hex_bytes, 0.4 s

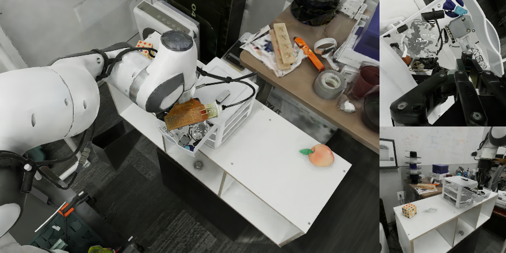R -33 857 466, -2 100 -2, -95 -3 -32, 14. Camera 1333, 0 89 46, 100 0 0

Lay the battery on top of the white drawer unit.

7076696CB7F17E5BA3FFF
